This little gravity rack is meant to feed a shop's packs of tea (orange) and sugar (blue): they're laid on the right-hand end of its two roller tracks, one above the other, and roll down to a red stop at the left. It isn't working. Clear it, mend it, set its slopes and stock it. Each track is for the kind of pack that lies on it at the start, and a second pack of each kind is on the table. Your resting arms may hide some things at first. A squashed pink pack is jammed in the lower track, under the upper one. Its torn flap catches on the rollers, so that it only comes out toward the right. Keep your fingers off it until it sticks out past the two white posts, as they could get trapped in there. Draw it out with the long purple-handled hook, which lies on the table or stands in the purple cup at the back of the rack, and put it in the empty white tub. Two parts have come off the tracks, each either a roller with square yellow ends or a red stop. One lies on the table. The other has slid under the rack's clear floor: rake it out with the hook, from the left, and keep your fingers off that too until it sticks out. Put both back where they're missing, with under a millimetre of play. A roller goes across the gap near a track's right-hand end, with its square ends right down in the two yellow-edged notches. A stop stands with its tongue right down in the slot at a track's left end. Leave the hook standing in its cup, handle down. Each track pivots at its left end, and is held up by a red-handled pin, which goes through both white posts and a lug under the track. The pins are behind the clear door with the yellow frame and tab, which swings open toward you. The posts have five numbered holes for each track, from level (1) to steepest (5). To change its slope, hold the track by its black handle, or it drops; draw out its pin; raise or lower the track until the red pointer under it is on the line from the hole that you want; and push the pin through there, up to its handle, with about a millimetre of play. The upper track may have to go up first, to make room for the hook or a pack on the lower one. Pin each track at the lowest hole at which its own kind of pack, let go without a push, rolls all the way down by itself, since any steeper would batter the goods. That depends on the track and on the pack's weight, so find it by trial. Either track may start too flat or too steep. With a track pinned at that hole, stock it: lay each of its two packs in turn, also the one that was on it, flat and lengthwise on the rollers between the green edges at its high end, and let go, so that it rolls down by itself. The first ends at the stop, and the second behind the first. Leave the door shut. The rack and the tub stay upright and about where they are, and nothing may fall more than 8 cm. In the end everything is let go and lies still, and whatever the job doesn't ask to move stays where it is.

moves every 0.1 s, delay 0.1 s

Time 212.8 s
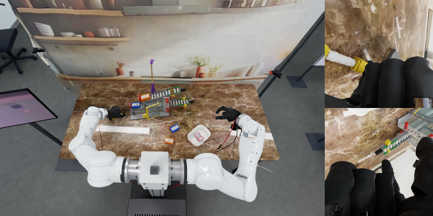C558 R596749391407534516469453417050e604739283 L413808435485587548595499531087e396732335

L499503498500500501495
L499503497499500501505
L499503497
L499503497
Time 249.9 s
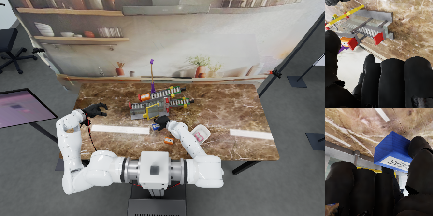C558 R501803403439577483526500403039e575757307 L411749398588547498480541589052e393744293

R531485517499503508500
R532486517499503508500
R533486518500503507500
R533486519500503506500
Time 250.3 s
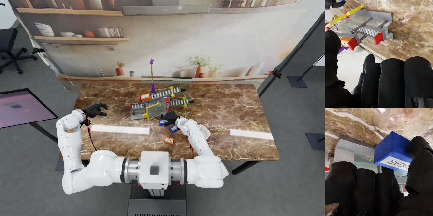C558 R513797408430569484523501403039e581755308 L411749398588547498480541589052e393744293

R532485519500503506500
R532484519501503505500
R532485519501503503500
R531485520501503503500
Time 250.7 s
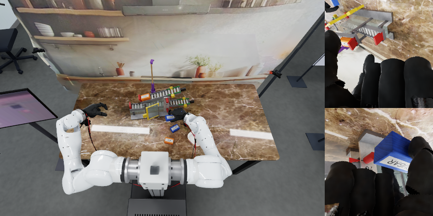C558 R526792414424564487520503402039e585752310 L411749398588547498480541589052e393744293

R531484520502503503500
R530485521502503501500
R530485522502504499500
R529484522503504499500
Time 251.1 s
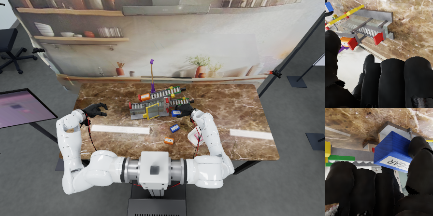C558 R537787422423563491516505401039e588749313 L411749398588547498480541589052e393744293

R528486524503503498500
R527487526503503496500
R527487527503503495500
R523492530502503493500
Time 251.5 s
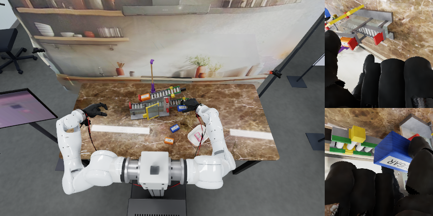C558 R548782431426567496513508401039e589746320 L411749398588547498480541589052e393744293

R519497533501503491500
R512498530501502491500
R507497519501501495500
R501502516499500496500
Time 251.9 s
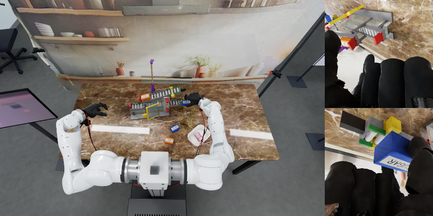C558 R555782442435576498511507401039e588742329 L411749398588547498480541589052e393744293

R498507516498500496500
R496505515498499497500
R498503512498500497500
R499502511499500497500
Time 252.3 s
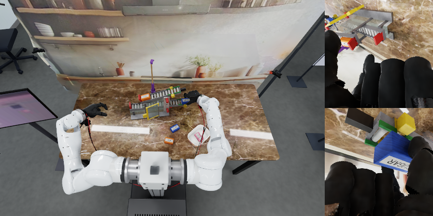C558 R554785447439579495511503401039e585739335 L411749398588547498480541589052e393744293

R498502509
R498502507499500499500
R498502507499500498500
R499502507
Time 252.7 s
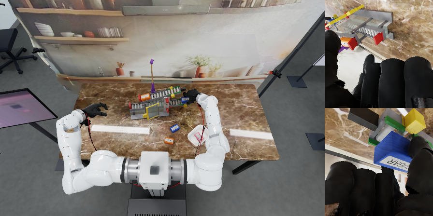C558 R554786450442581494512501401039e582737339 L411749398588547498480541589052e393744293

R499501507499500499500
R499501504
R499498502
hold
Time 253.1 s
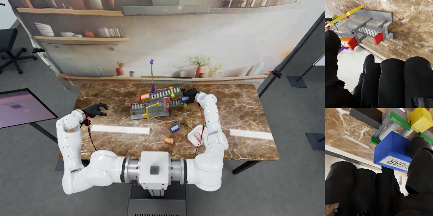C558 R554787452443582493512500401039e581736341 L411749398588547498480541589052e393744293

hold
R499502499
R499505498
R499507497
R499508498
R499508499
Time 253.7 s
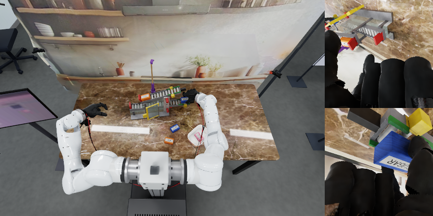C558 R553789451443582493512500401039e581736341 L411749398588547498480541589052e393744293

R499507500
R500503500
hold
hold
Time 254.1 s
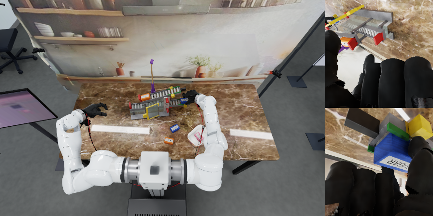C558 R553791451443582493512500401039e580736341 L411749398588547498480541589052e393744293

hold
R500499500500500501520
R500499500500500501520
R500500501500500501510
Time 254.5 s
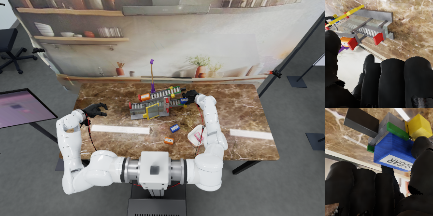C558 R553790451442581493512500401052e580736341 L411749398588547498480541589052e393744293

hold
hold
hold
hold
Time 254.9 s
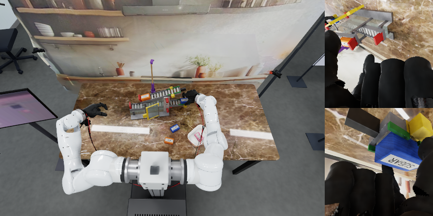C558 R553790451442581493512500401053e580736341 L411749398588547498480541589052e393744293

R504490495
R508481491
R512476490
R512477489
R508487493
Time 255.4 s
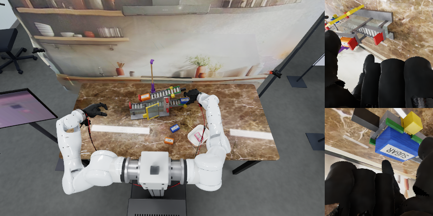C558 R556782447442581492512500401053e584737337 L411749398588547498480541589052e393744293

R503496498
hold
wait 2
R508497487500502505500 L511498501503501503500
R515493474499503510500 L522497501506503507500
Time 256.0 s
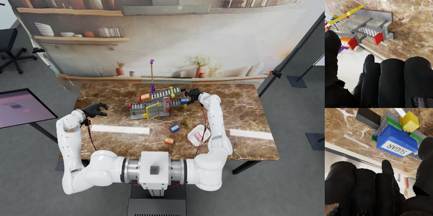C558 R557779445439579494512501401053e588739333 L412748399588548499479540589052e393744293

R521494468499503511500 L530496500508505508500
R513497480500502506500 L520498500505503505500
R513498480499502507500 L520498500505503506500
R516493474498502511500 L525498501507504509500
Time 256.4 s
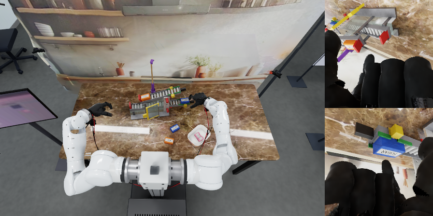C558 R562777435428569495508502400053e593742322 L421747399582557501479529593052e395745291

R522495472498503510500 L530498500508506509500
R521496472497504511500 L532499500508506509496
R522496471496504513500 L534499501509505510500
R521497475496503510500 L530499500507505508500
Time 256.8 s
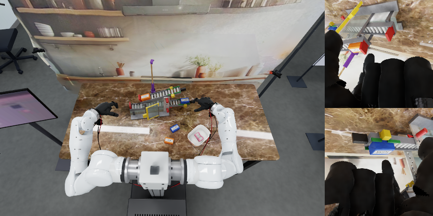C558 R570774423416555497503499400053e598742311 L433747399574568503483514597048e396746290

R522497476495504510500 L531500500508506508500
R523496474495505513500 L534501503510506511500
R519500481496504508500 L528501500507505508500
R519501483494505508500e511492484 L529501501507506508500
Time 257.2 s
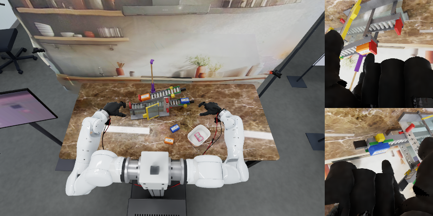C558 R578773414409541499498493400053e602741302 L444747400565575507489501599048e397746290

R521497481493506513500e513490482 L532502503510506511500
R517502486495504508500 L526501501507505507500
R517504488493504507496 L527502501507505507500
R520500486491506512500 L531504504511506511500
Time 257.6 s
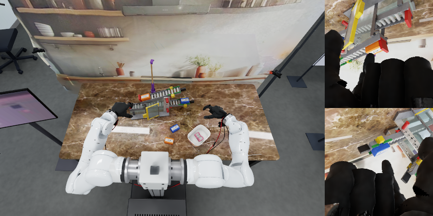C558 R584771408403525503493485401053e605739297 L454749401555582513495488599048e397747292

R517502491494505507500 L526503500507506507500
R515505493493505507500 L525504501506505507495
R518502493491507511500 L529506505510506512495
R521505494489509511500 L537508504511508512500
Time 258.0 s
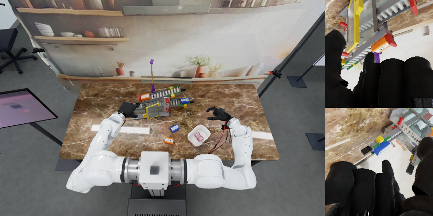C558 R590771404401511509488473405052e606738294 L465751402544587521505474597042e398748296

R519506496488509511500 L536509504512508512500
R516506499488509511500 L535511504512508512500
R515507502488510511500 L534512504511508512500
R512508505488510511500 L532513505511508512500
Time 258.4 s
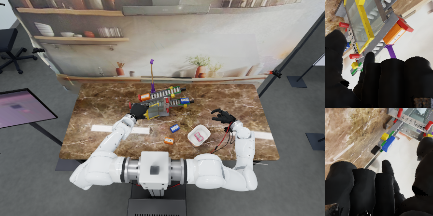C558 R597773404403496522482454413052e606737293 L478755404531589534521459589042e400749301

R510509506488510510500 L531514506511508513500
R506508510488510510500 L530516506511508513500
R504508512488510510500 L529516506511508512500
R501509514488510510500 L527517505511507512495
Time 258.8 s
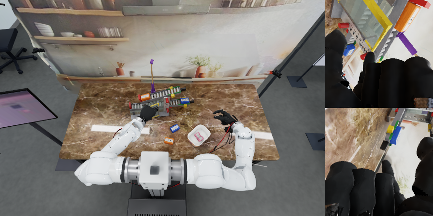C558 R600777407409486538478437426052e605739294 L489761406519586547538449578042e404752307

R500510515488510509500 L525517506511507513495
R496510517488510509495 L524518506511507513500
R494510518489511509495 L523518507512507512500
R491510519489511509500 L522519507512508512500
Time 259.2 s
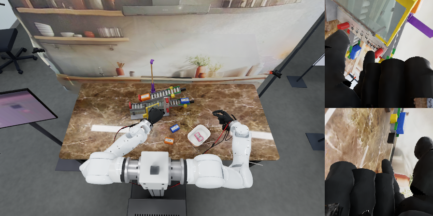C558 R600782414419482555478422442046e603741298 L499768409509579561554445563037e408753312

R488510520488510509500 L520520507511507513500
R485509522488510509500 L519520508511507513500
R483510523489511509500 L519519508512507513500
R479511524489511508500 L516520508512507513500
